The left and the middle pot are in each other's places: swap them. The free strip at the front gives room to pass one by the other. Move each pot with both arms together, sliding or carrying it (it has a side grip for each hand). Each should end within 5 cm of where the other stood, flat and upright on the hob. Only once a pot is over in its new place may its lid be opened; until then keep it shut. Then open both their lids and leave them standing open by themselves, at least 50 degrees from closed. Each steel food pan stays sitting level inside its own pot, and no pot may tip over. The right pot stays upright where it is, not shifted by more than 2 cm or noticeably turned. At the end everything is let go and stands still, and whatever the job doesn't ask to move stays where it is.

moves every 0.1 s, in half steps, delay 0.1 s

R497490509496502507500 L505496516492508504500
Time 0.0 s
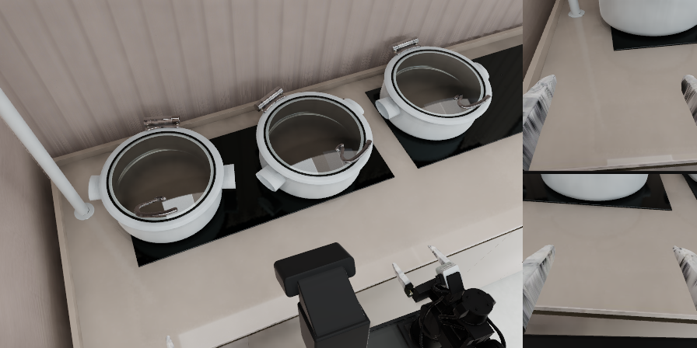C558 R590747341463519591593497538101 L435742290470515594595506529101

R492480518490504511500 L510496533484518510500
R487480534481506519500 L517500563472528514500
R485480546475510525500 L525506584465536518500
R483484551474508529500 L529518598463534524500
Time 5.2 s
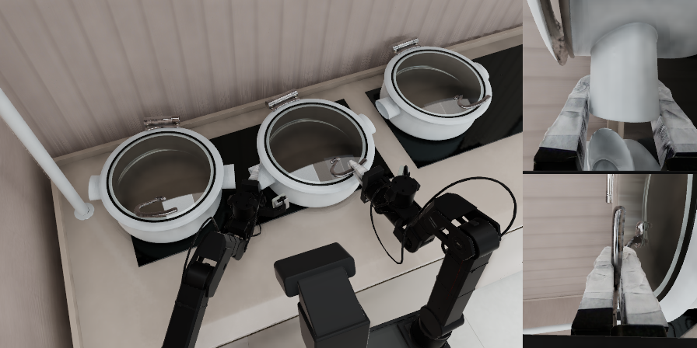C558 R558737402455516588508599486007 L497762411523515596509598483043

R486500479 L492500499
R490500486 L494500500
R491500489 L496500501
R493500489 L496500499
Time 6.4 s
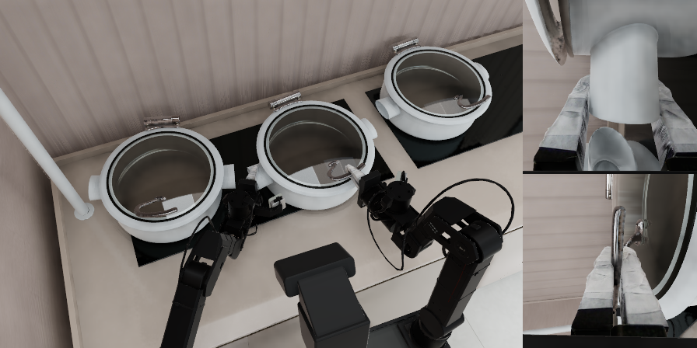C558 R557737399457517589508599486007 L496762412525516596509598482043

R501500498500500500529 L498498499501500503513
R504502501500502500509 L506498500
R504502501 L509500499
R503502503 L509500499
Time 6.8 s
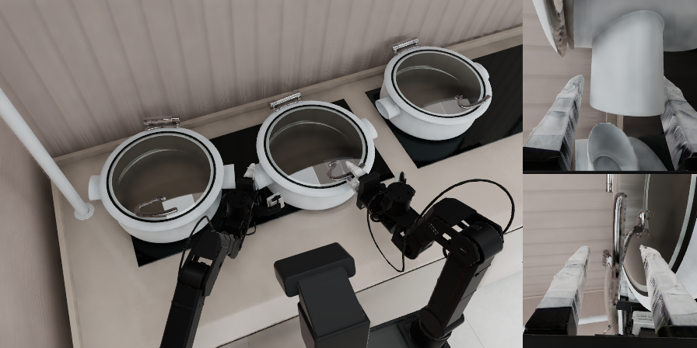C558 R555737398454516587508599486045 L495762412524516596510598481057

L506500500
R514496475 L505502504482498492508
R527490450 L504506506461492483508
R555488474495500496500 L504500506446488478514
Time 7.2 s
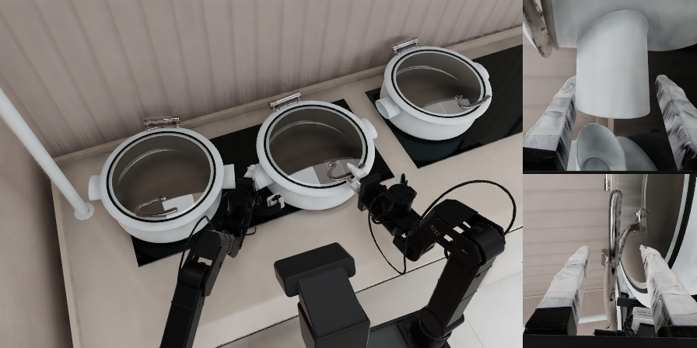C558 R557737395454517587508599485045 L495765412523525594513595472062

R573494514489498494500 L503496503439486476510
R584510570487500494508 L504492501449488481510
R580520602489498494508 L503490503460492487506
R577544618487498494512 L503492505479496493500
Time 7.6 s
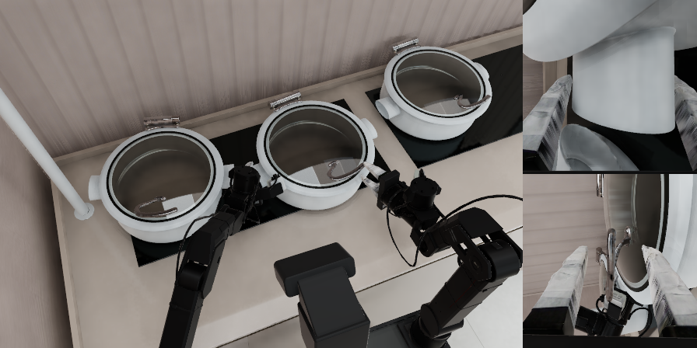C558 R568737399450524583511597479050 L496765411521555581530575441077

R573558617485496493508 L501504504491498497500
R560560619487496496512 L500512500
R550554624489496496508 L500512500
R547548621491486501505 L499504502
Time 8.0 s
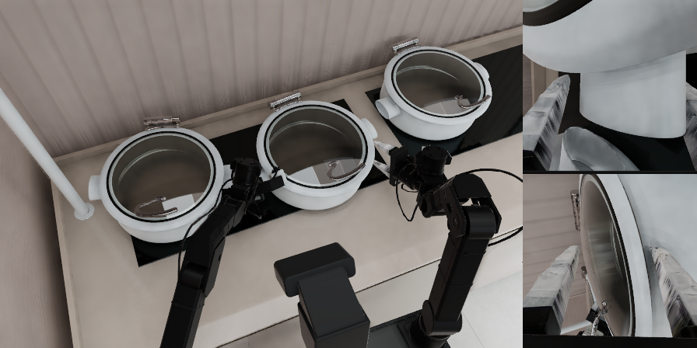C558 R580748421448534578516594470064 L496765412521560577532570436079

R550542617494478506500
R535536598498484506500
R508530578499492504500
R491514541501494503500
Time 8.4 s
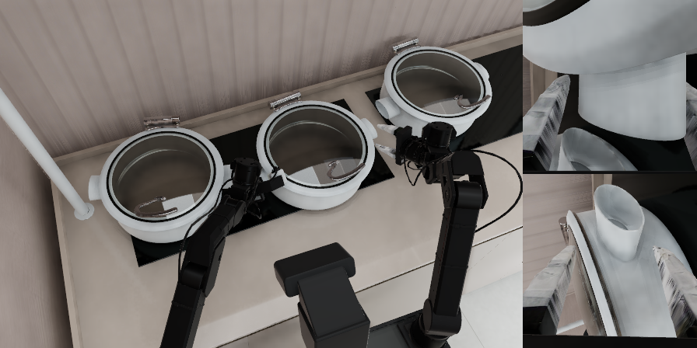C558 R587757441438536570516593467067 L496765412522560577532570436079

R491500516
R497494503
R499496502
R499496502
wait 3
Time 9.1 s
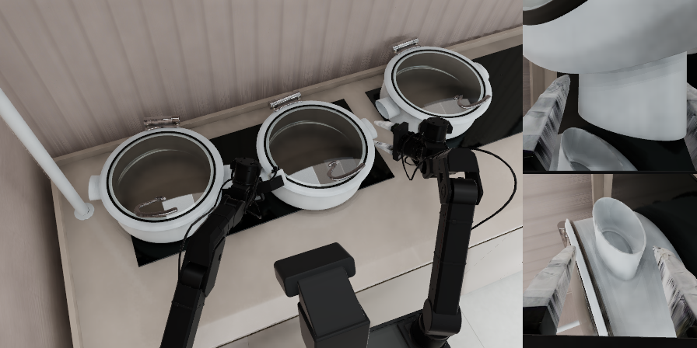C558 R586758444436535569516593468067 L496765412522560577532570436079

hold
R489506513
R477512524
R462522538498498499500
R453530546 L498500499
R460526539
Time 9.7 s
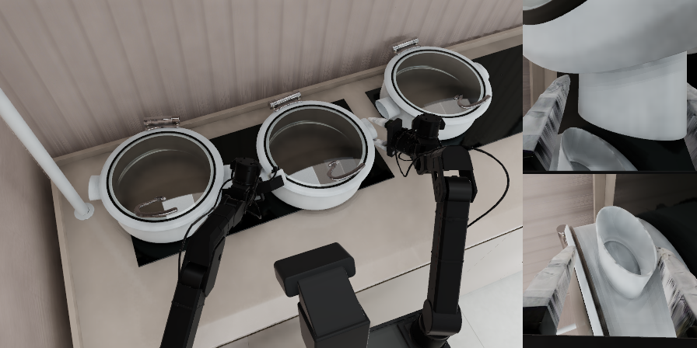C558 R581759450436535569517593469067 L496765412522560577532570436079

R467520529
R484510518500500500460 L500500500500498500460
R492504510500500500460 L500500500500498500460
R499502504500500500460 L500500500500498500460
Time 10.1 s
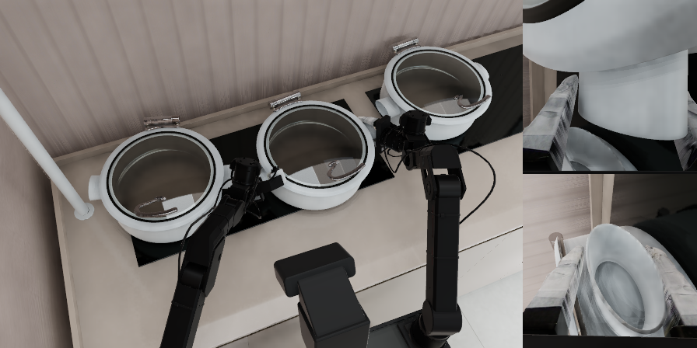C558 R576763455435535568517593468051 L496765412522561577533569436064

R499496504503500499460 L500498500502500501460
R499494504503500499460 L500498500502500501460
R499496504502500501460 L501498503502500501460
R499496504
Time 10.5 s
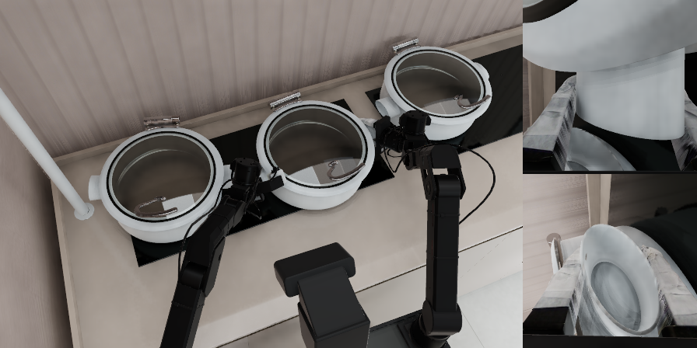C558 R576764455435536567517593467047 L496765412521560577533569436063

R499496502
R499494502
R499496502
R499496502
R502496488 L499500489
R504496474501502498490 L501500477
R510496451500504500490 L502500461498504499490
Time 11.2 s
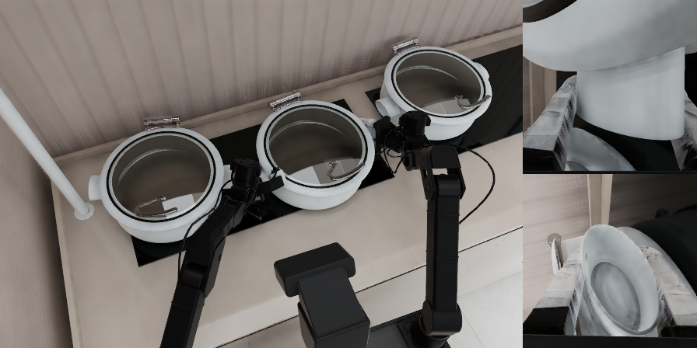C558 R576764454436535569517593468047 L496765412521559578533571437062

R512496430497504501490 L504498444496506501490
R514498414497504501490 L507498433496506499490
R516496408497506501490 L510498423494508498490
R517496403496506501490 L514498418494508498490
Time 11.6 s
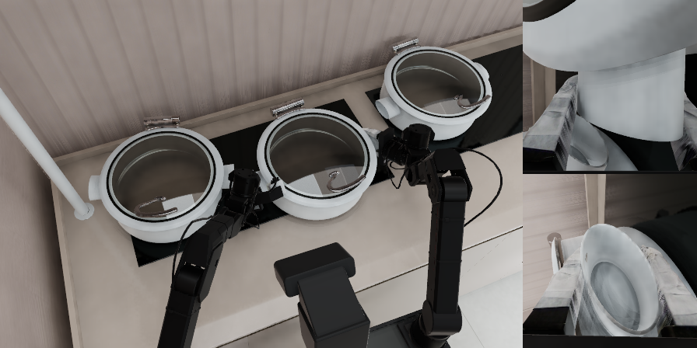C558 R578764443439534571516594469047 L496765404522558579530572438061

R518498401496506501490 L515498416492510497490
R520496401497506501490 L515498416492510497490
R519498403497506501490 L515498416492510497490
R517498411497506501490 L516498421495510496490
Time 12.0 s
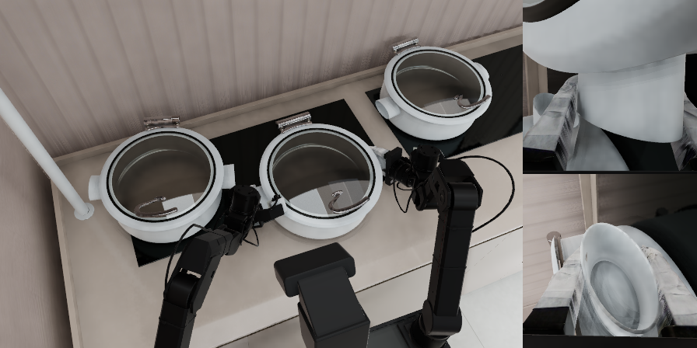C558 R581764426442535574514593467047 L497765392525558577527572437061

R516498419498506499490 L515498429495510496490
R514498439 L514500444495508496490
R510498457 L514500456494506498490
R508498477 L511500472494504498490
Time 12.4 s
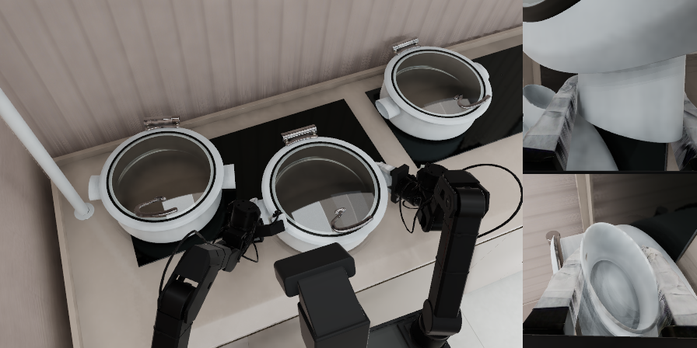C558 R583764413444535575513593466047 L498765382528558576525572436061

R506498487 L511500480495504496490
R504498493 L509500484495504496490
R504498493 L509500486495504496490
R504498493 L509500486495504496490
